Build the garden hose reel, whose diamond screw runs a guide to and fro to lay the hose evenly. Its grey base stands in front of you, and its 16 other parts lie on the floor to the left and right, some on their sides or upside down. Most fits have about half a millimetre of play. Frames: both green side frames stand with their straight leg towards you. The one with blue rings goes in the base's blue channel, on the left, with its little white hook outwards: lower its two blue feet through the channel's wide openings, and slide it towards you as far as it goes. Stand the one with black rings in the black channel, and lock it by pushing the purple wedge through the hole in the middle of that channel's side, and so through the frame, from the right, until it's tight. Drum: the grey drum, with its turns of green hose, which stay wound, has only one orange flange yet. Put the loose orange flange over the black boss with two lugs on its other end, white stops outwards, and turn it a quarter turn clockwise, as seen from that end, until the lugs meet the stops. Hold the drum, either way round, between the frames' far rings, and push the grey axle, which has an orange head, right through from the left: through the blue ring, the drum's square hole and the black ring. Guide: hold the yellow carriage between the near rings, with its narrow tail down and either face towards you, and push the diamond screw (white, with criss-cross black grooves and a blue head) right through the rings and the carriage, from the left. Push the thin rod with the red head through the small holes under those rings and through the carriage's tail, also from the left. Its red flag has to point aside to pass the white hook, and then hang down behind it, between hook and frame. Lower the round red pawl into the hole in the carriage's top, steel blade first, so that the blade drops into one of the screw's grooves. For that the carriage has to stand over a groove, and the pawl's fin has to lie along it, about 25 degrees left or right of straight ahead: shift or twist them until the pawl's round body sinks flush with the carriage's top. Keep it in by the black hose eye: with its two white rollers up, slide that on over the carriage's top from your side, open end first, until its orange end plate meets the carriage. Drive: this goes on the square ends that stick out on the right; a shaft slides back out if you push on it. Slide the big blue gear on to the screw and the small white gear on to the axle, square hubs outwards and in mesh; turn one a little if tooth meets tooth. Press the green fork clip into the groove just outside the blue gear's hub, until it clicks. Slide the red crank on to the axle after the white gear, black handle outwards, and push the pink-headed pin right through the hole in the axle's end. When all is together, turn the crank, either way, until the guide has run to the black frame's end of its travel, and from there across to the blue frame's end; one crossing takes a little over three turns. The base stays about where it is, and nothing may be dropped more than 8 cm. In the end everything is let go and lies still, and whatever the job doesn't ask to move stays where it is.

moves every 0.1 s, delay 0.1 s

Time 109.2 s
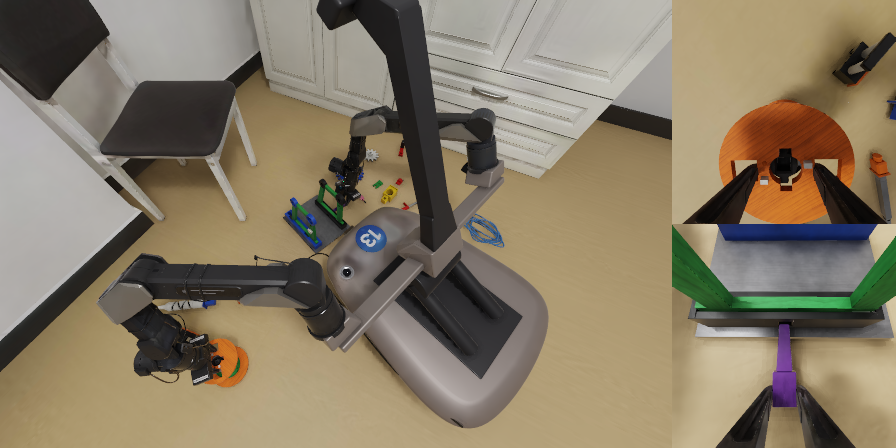C557 R510758445482597485434500575021 L413731279514599506465499594052

L501508499
L501510499
L500500500
L500500500500500500490
L500500500
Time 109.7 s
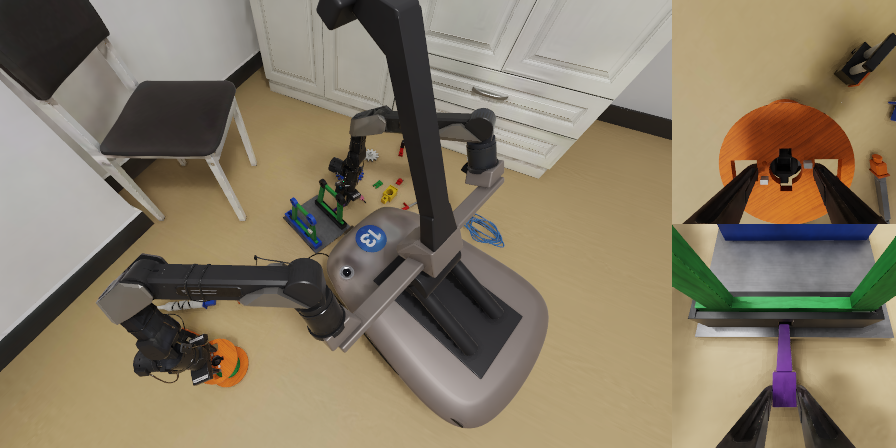C557 R510758445482597485434500575021 L413731279514599506464499593052

hold
L502500498
L504500496
L503501495499501500490
L503501496
L501501498
L499502499
L499502500
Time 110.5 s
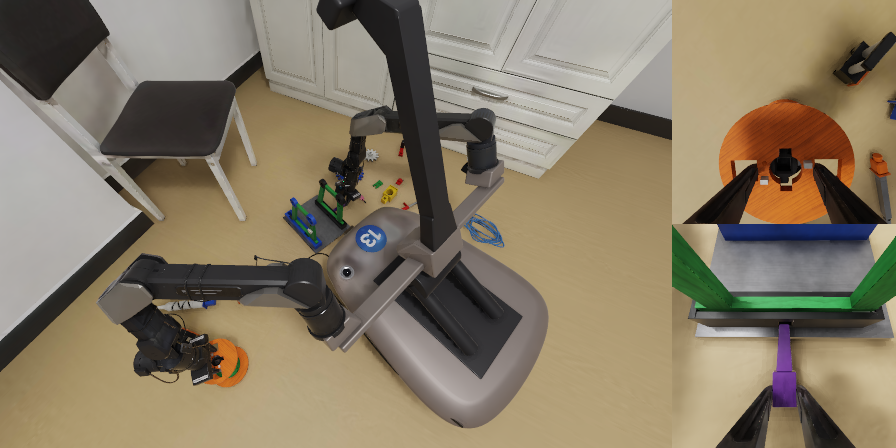C557 R510758445482597485434500575021 L413731279514599506465499594052

hold
L500502499
L500503499
L501503498
L501504498
L501506498
L501508499
L501510499
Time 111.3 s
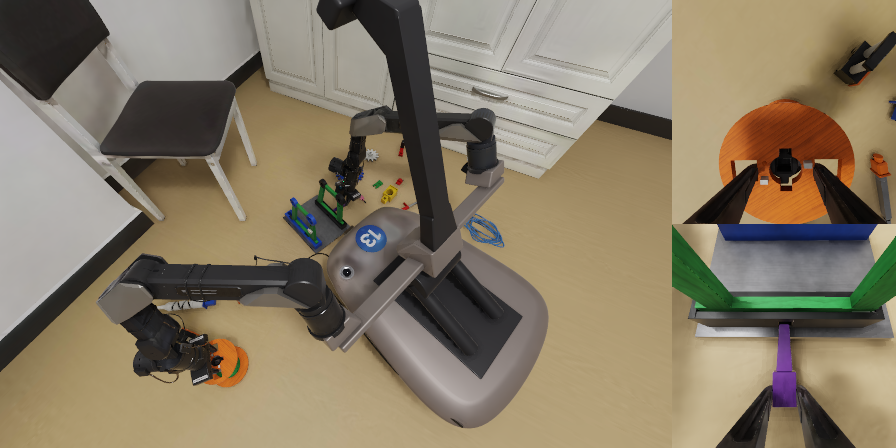C557 R510758445482597485434500575021 L413731279515599506464500593052

L500500500
L500500500500500500490
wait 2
R500500500501500499490
R500501500502500498490
R500502499502500498490
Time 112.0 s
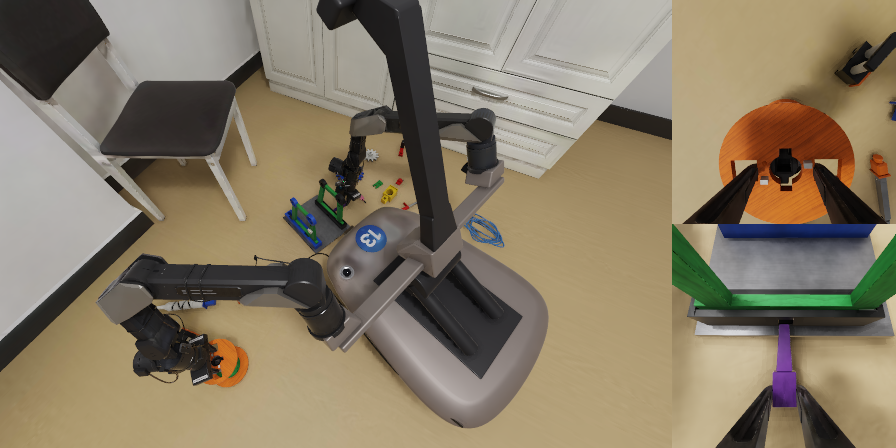C557 R511758445484598486435500576021 L413731279515599506464500593052

R499502499502500499490
R499501497
R497500496
R496500497
R496500497
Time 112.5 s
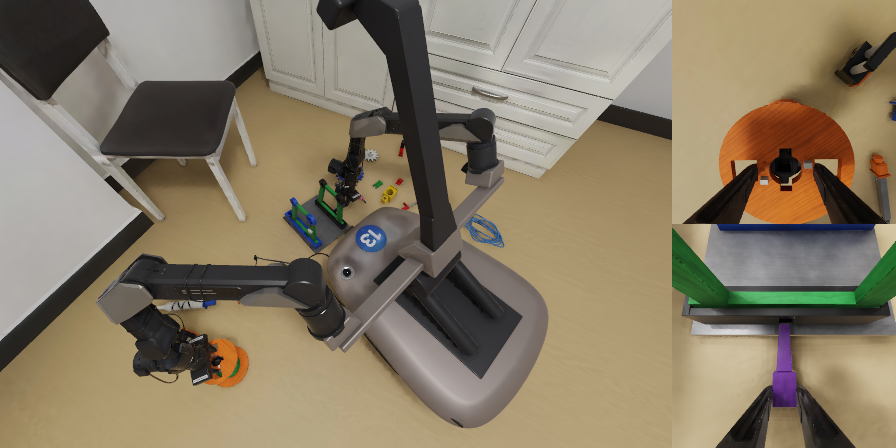C557 R510759444484598488435499576021 L413731279515599506464500593052

R496500496
R495500494
R495500494
R493500493
R492499491
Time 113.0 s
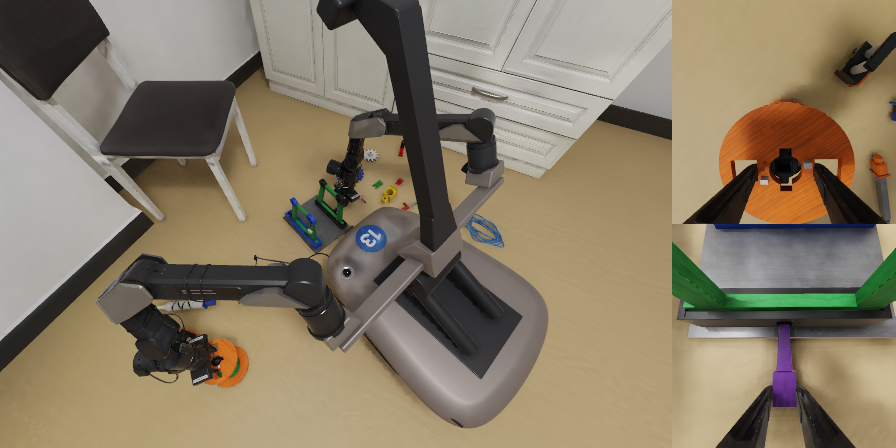C557 R510759444487598489435500576021 L413731279515599506464500593052

R491499491
R489498489
R487498487
R487498487
R500500500500500500490
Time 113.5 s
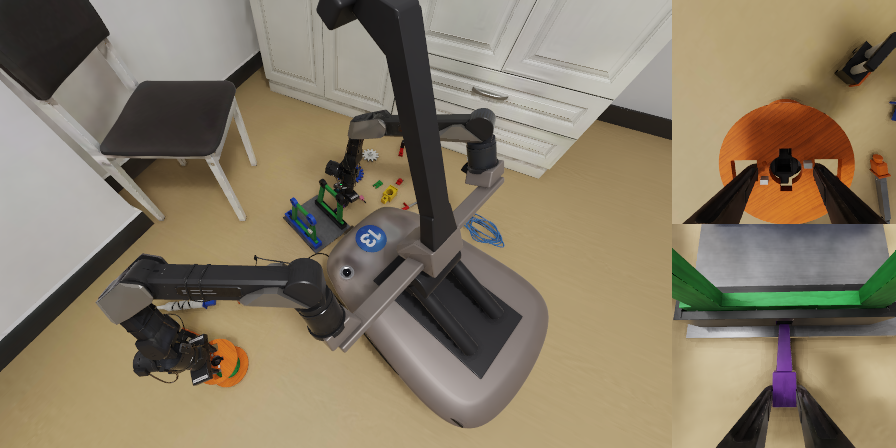C557 R510759444489599490436501577021 L413731279515599506464500593052

hold
R498500499
R497499499
R498499499
R499498501
R499497504
R499496504500500502490
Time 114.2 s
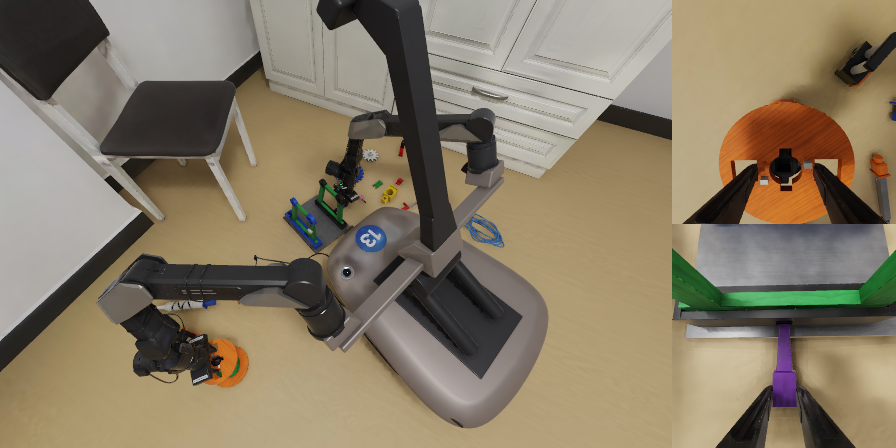C557 R510760444488599489436500577021 L413731279515599506464500593052

R499495503500500502490
R499496502
R498498502
R496499499
R495499496500499501490
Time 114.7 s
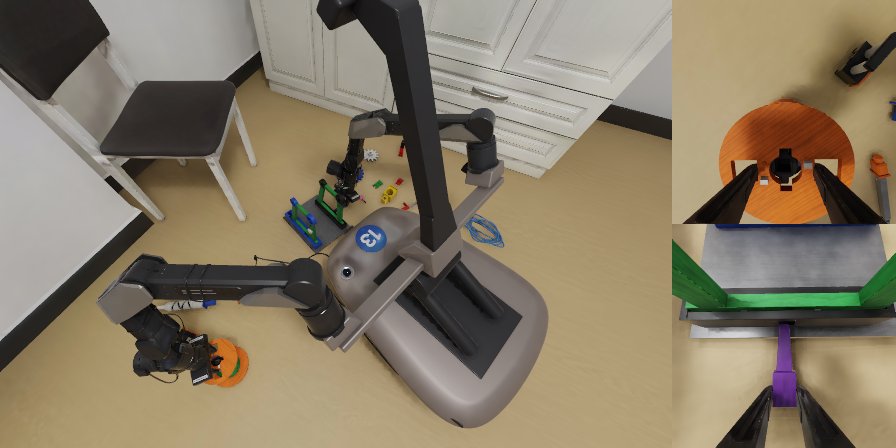C557 R510759444487598489435500576021 L413731279515599506464500593052

R497500497
R496499498
R496499498
R496499498
R495498498
R493498496
R491498494
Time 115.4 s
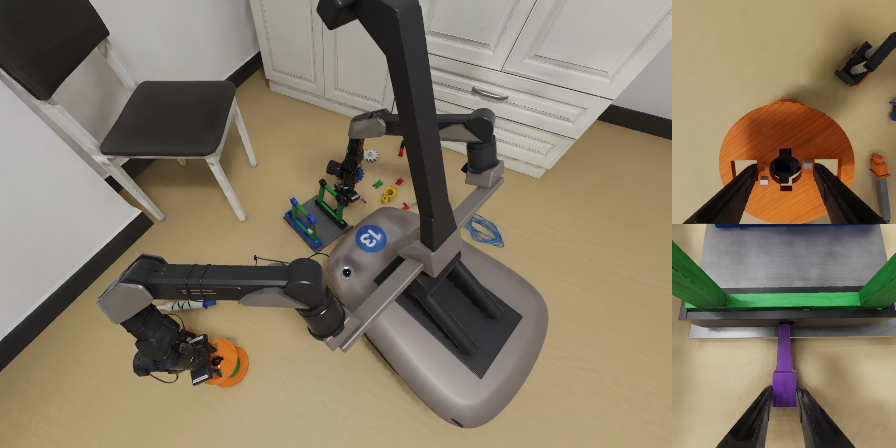C557 R510759444487599489435500576021 L413731279515599506464500593052

R492498494
R490498492
R488498490
R487498490
R486497488499499503490
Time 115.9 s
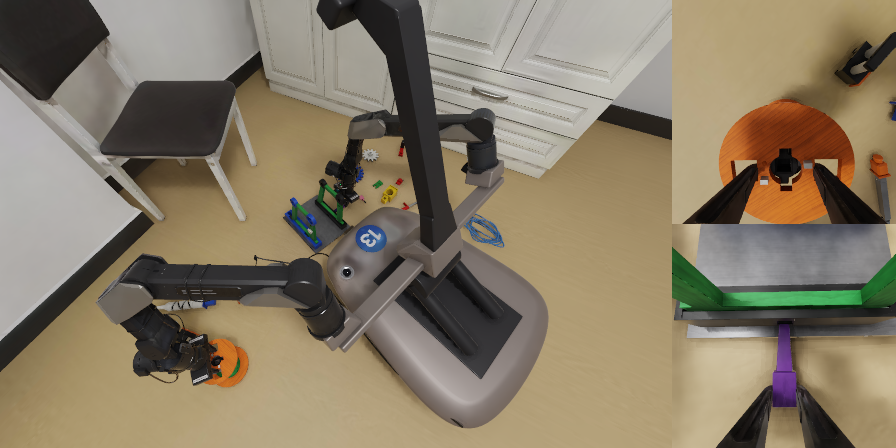C557 R510759444490599491436501577021 L413731279515599506464500593052

R483497486499499503490
R483497486499499504490
R481497484498499505490
R500500500500500500490
hold
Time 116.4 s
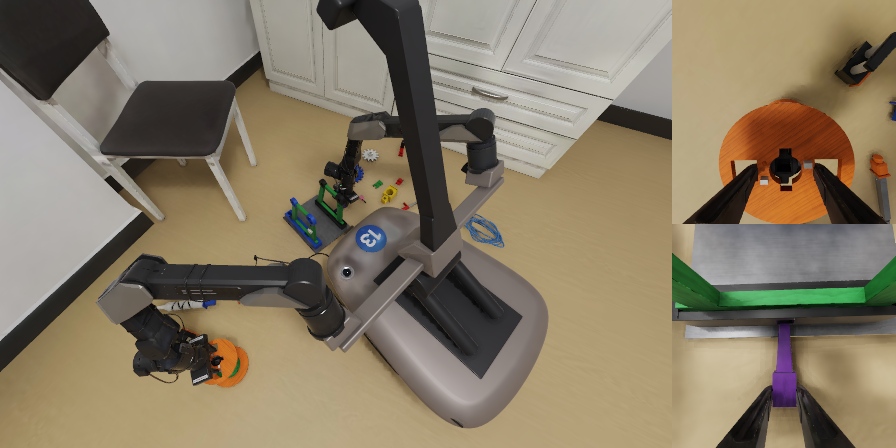C557 R510760444492599492436501577021 L413731279515599506464500593052

R498499498
R498500498
R501500502 L502498499
R504500505500501500490 L503495499
R507499508499500502490 L503492499501500499490
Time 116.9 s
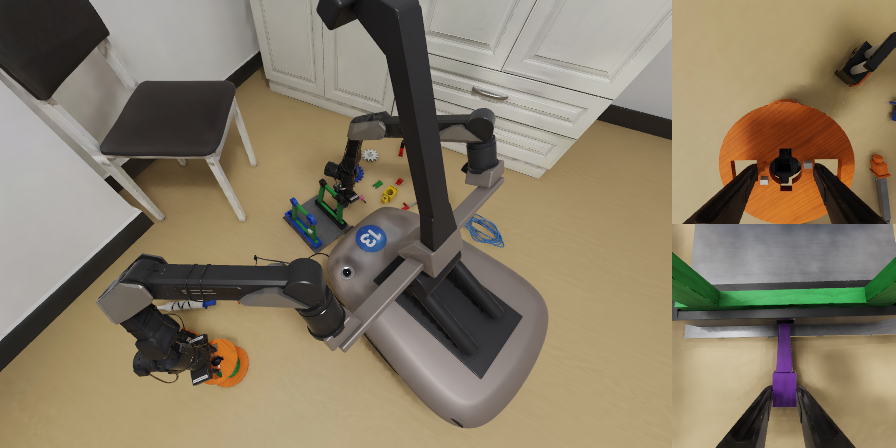C557 R510760444490599491436500577021 L413731279515599506465499594052

R509498510499499503490 L504489500
R510496511498499503490 L504487500501500499490
R509495513499499503490 L503486500501500499490
R507496513 L501489499
R503497507 L500495499
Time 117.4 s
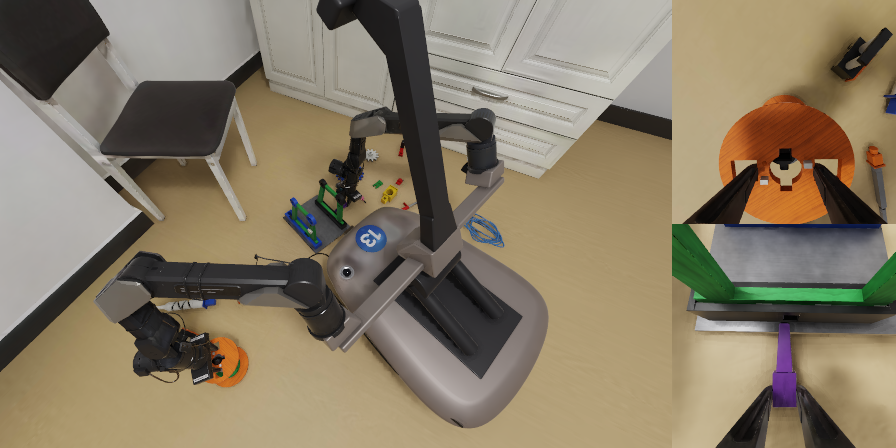C557 R513759445485598488433499575021 L415728279516598507466499594052

R499498501 L499499499
R497499498 L499501499
R498500498 L499501499500499500490
R497500498 L500502498
R498500497 L501504498
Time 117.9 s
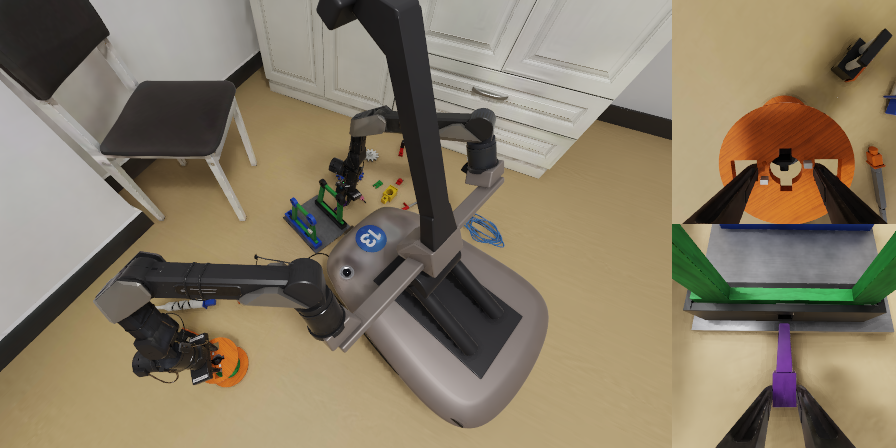C557 R511758445484598488434498575021 L415729279516598507466499594052

R500501498 L500503498
R503501499
R504502500
R504501501 L500497500
R504501501 L499497500
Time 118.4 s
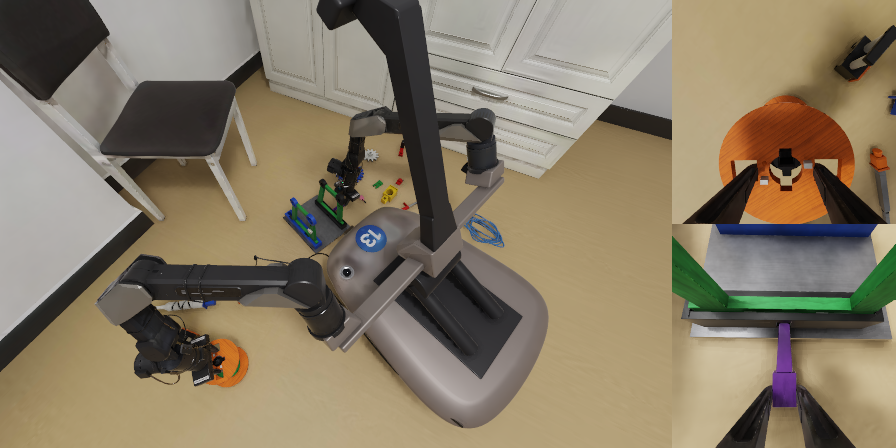C557 R510758445484598488434498575021 L415731279516598507466499594052

R504501501 L500498500
R503501501
R502501501
R502501501
hold
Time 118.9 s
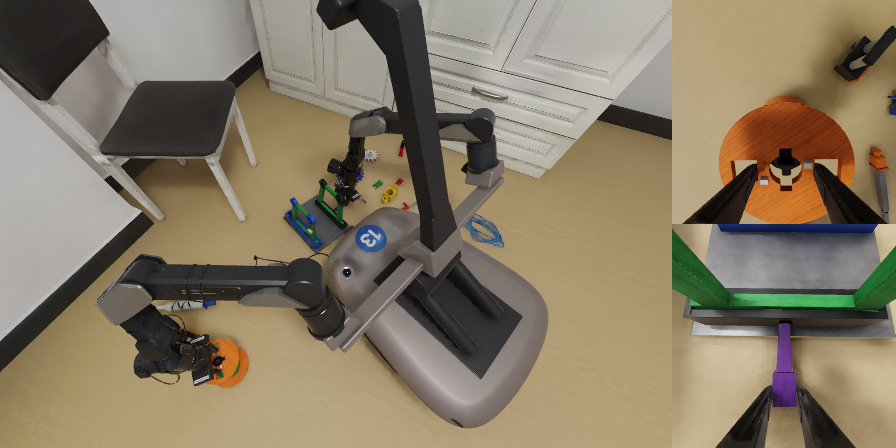C557 R511758445485598488434499575021 L415730279516598507466499594052

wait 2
R500499500501500499490 L501500500
R500499501502500497490 L502501500499499500490
R499498500502500497490 L500501499
R497498500503500497490 L499501498499500501490
R497498499503500497490 L499502498498500502490
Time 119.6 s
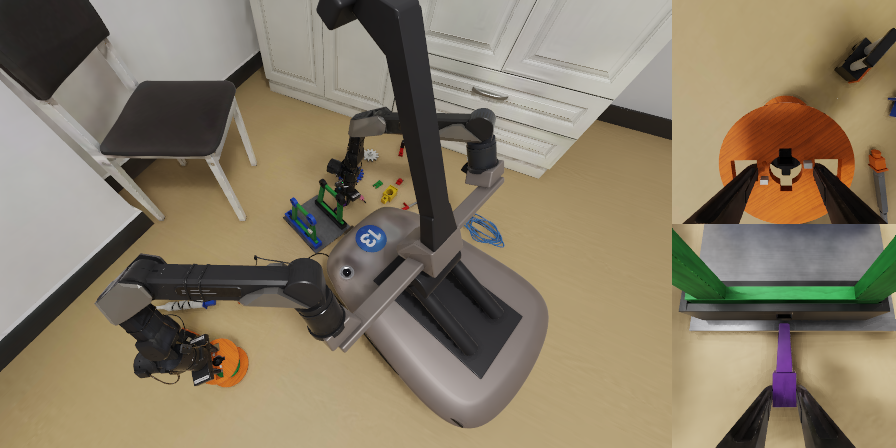C557 R511758446490599492435499576021 L415730279516599507464499593052

R497498498503500497490 L499502498
R498498498
R498499498
hold
hold
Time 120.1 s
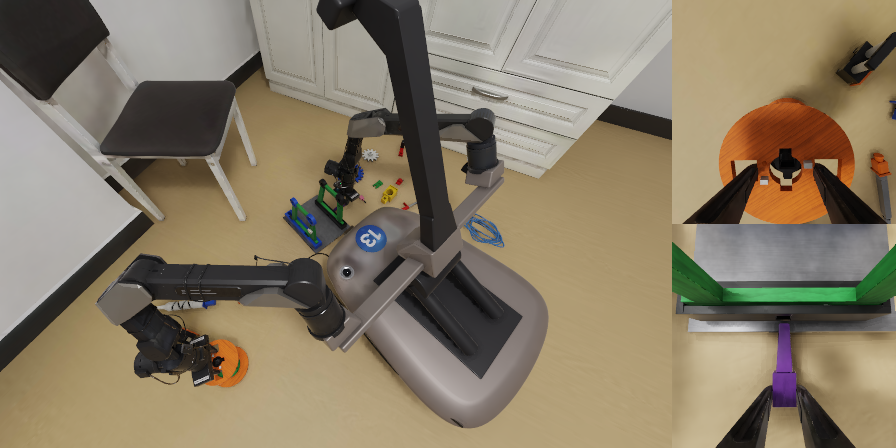C557 R511758446492600494435499576021 L414731278514599506464500593052

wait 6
L498501500500501500490
L496501500500503500490
L496502500
L497503500
L500504500
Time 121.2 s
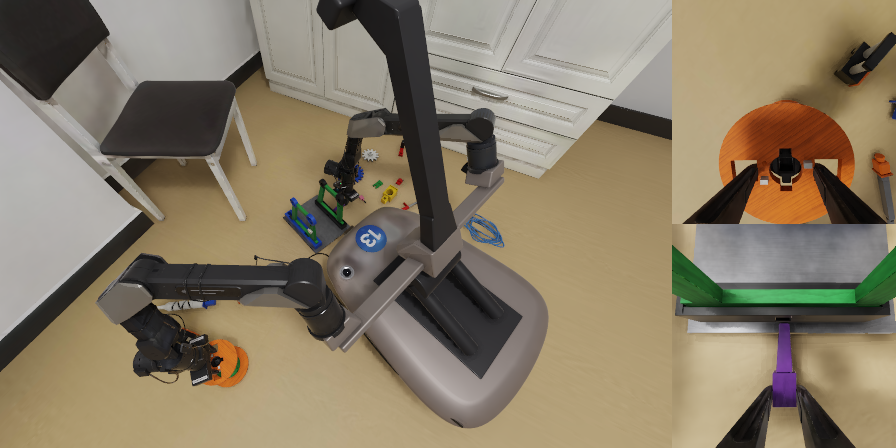C557 R511758445492600494435499576021 L413731278514599505466500594052

L501504500
L500505500
L499506500
L499507500
L500506500
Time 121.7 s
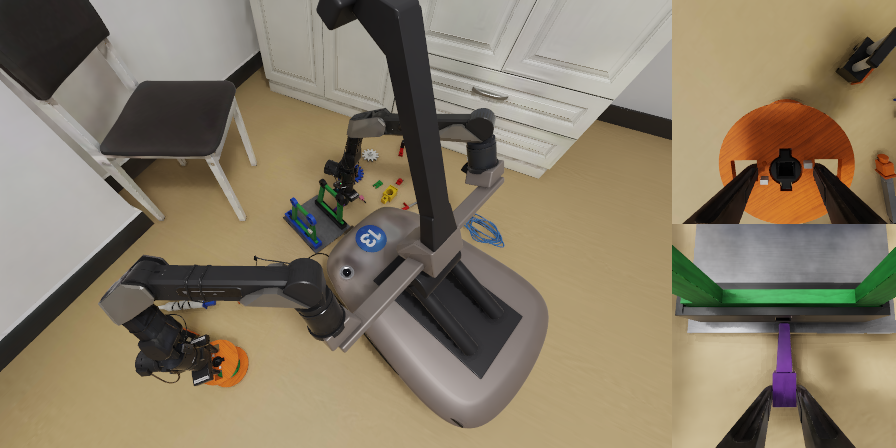C557 R511758445492600494435499576021 L414734278515599505467500594052

L500504499
L499502499
hold
hold
R499500499
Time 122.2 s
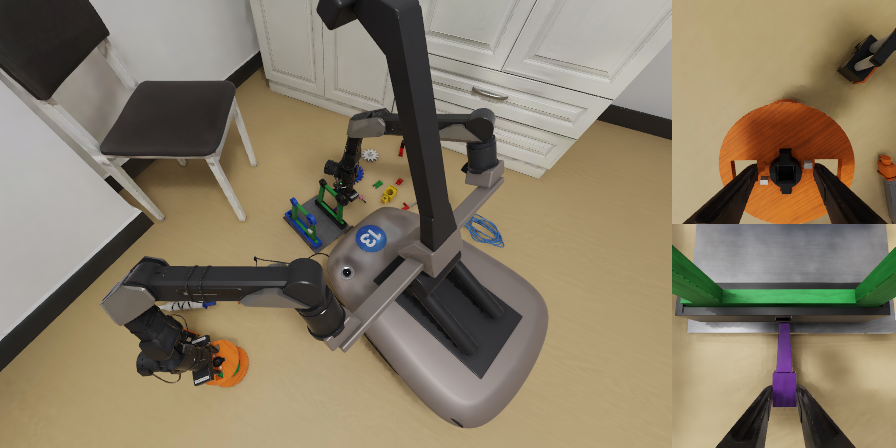C557 R511758445492600494435499576021 L414734278515599505467500594052

R498500498
R497500497
R497500496
R497500496
R497500497
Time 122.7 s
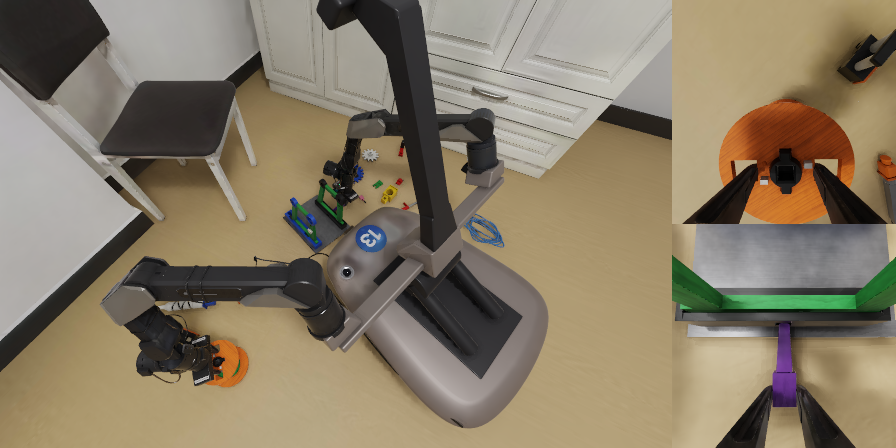C557 R509758444492600494435499576021 L414734278515599505467500594052

R497500496
R496500496
R495500495
R494500495
R494500494
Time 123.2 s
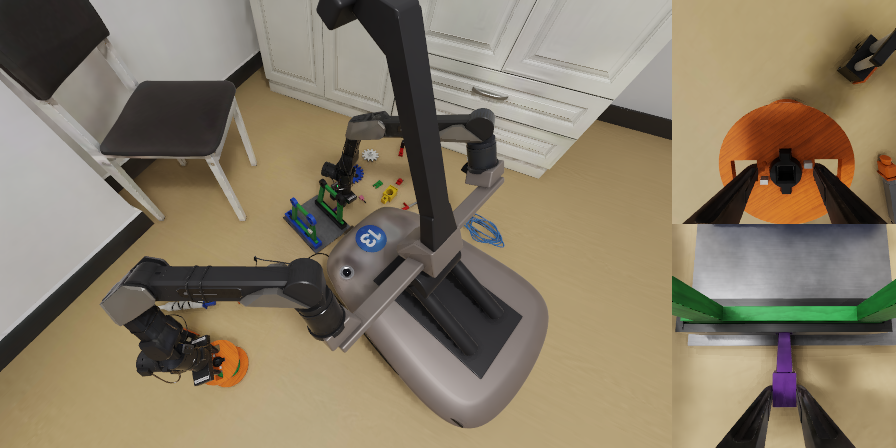C557 R507757442492600494435499576021 L414734278515599505467500594052

R495501494
R497501496
R499501498
hold
hold
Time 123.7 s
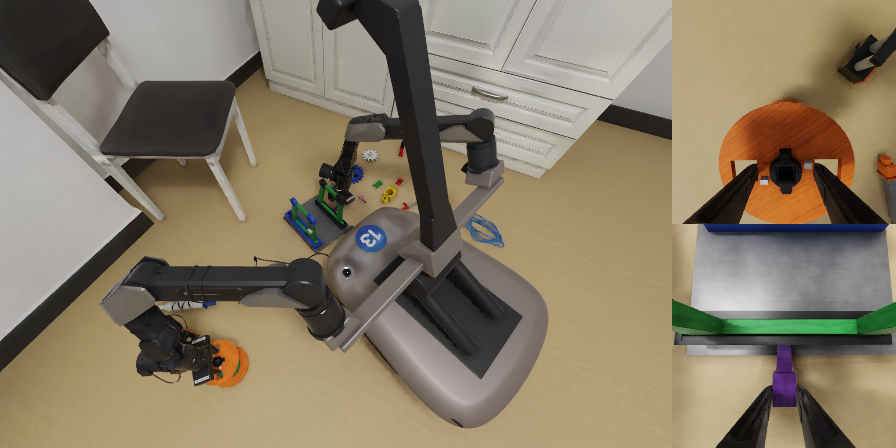C557 R506757441492600494435499576021 L414734278515599505467500594052

R501501500500500500509
hold
hold
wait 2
R501501501498501503500
R501501503495501506500
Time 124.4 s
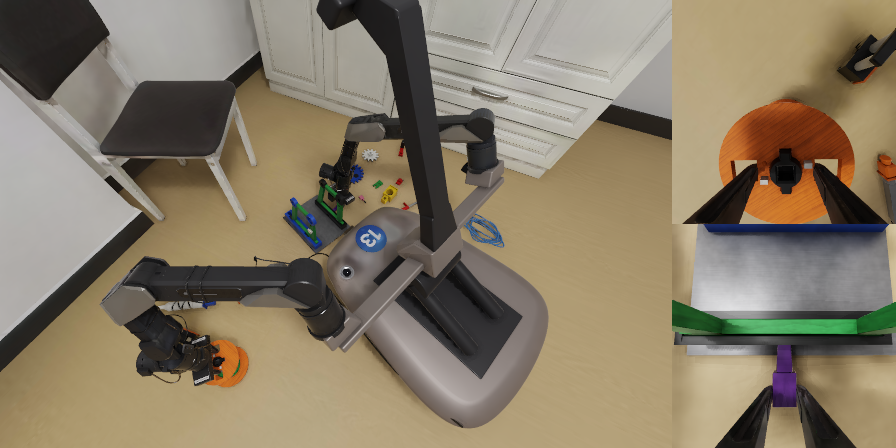C557 R506758441490599494435498576022 L414734278515599505467500594052

R500499504494501507500
R499497503494500507500
R499497503495500507500
R498497502494500507500
R498497502494501507500
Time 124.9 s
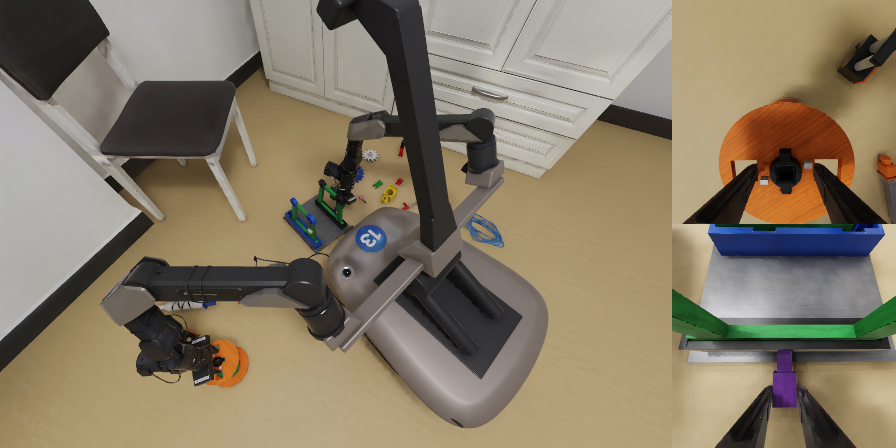C557 R505758440477596482435499576022 L414734278515599505467500594052

R497497502494501507500
R497497500496500504490
R496497497
R496498498
R495498499
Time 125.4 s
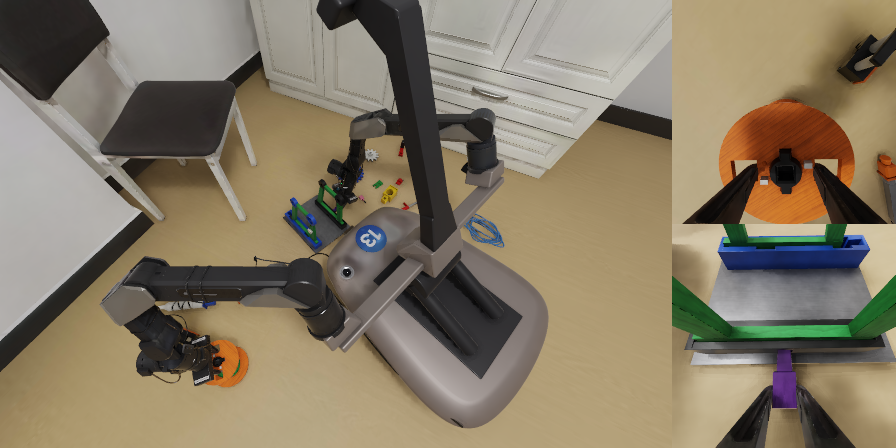C557 R505758440474594478436500577021 L414734278515599505467500594052

R493497497
R492497495
R491498494
R490498493
R489498491
R500500500500500500490
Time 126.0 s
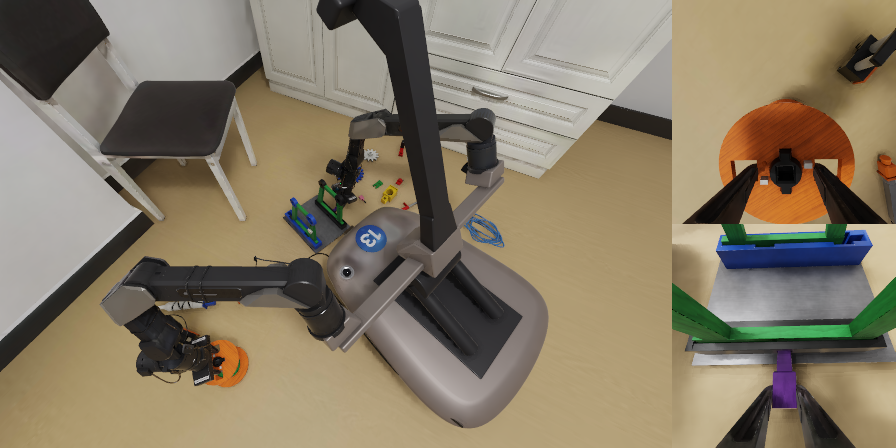C557 R505758440476595479436501577021 L414734278515599505467500594052

hold
hold
R498499500
R498498500
R497497500
R497496501
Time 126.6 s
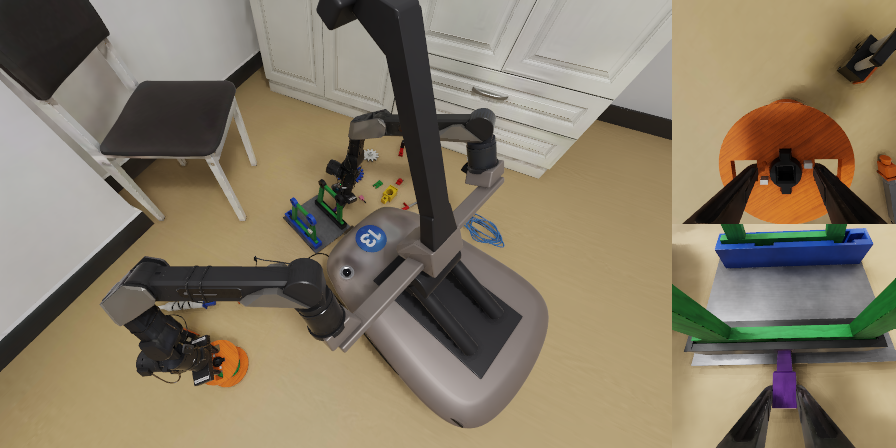C557 R505758440476595479436501577021 L414734278515599505467500594052

R497495501
R495496499
R494497497500500500490
R493497496
R491497494
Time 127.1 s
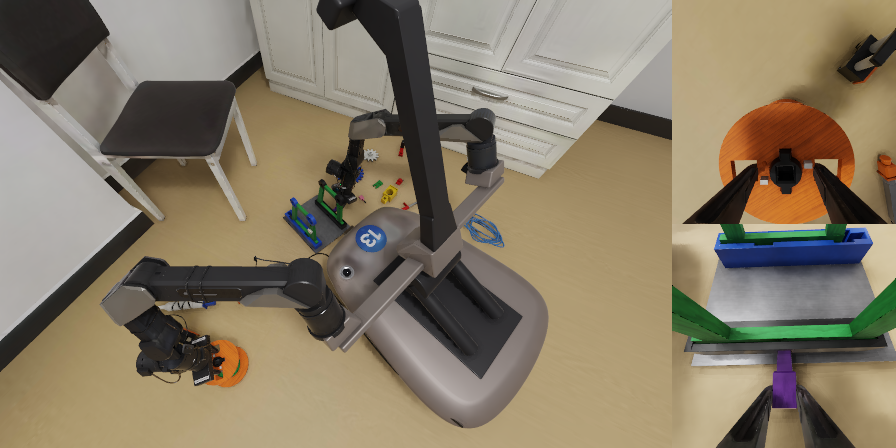C557 R505758439477595480437501577021 L414734278515599505467500594052

R490497493
R490497492
R489497491
R489497491
R490497492
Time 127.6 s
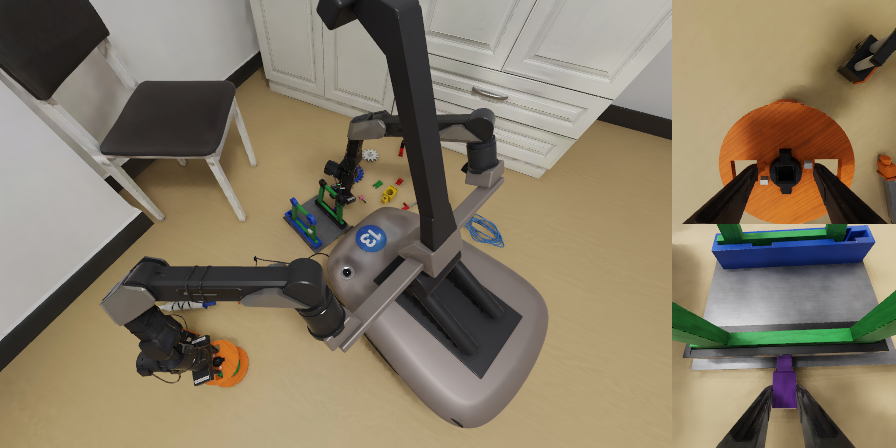C557 R504758439478596480437502578021 L414734278515599505467500594052

R491497492
R492497492
R492497492
R491497492
R491497492
R492497493
R491497492
R493497495
R494498498500500502490
R495498500
R496498503500501501490
R497498504
R497498504
R497498504
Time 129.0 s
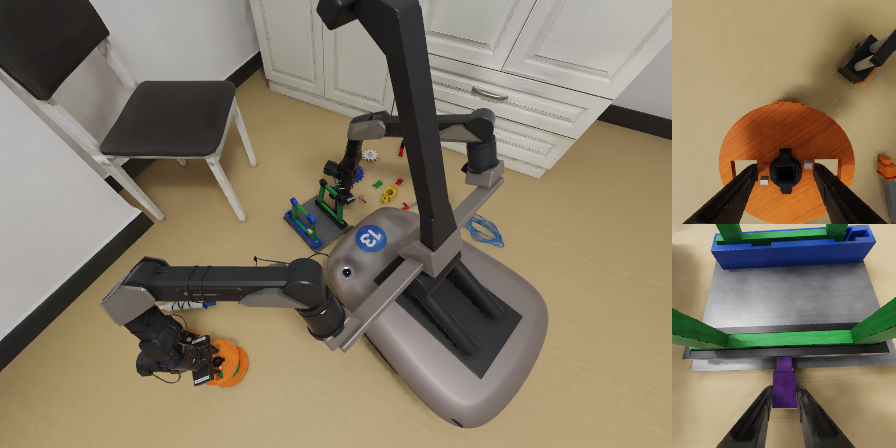C557 R504758439478596480437502578021 L414734278515599505467500594052

R496498503
R496498502
R496498502
R496498502
R497498501
R497499501
R498499501
R498499501
R498499501
R498499501
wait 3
R497499498
R496499495
R495499494500499500490
R497497494
R496496493
R494495492500499502490
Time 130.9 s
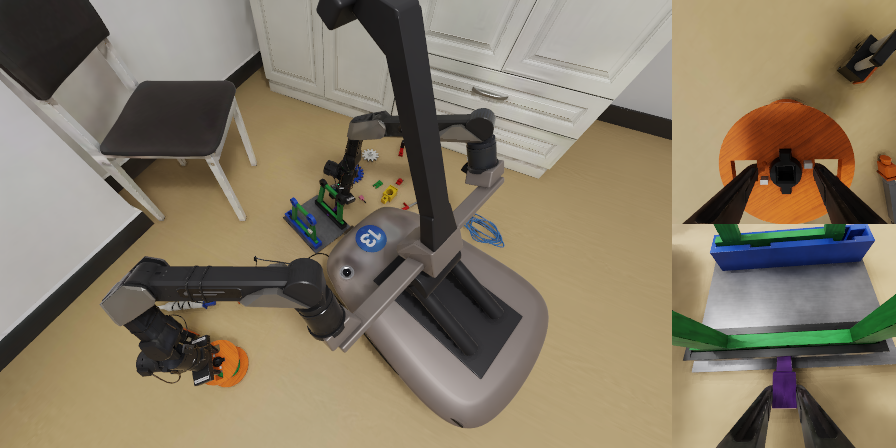C557 R504758439478596480438502579021 L414734278515599505467500594052

R493495492499499502490
R491496492498500501490
R489496491
R487497491
R486497490499499503490
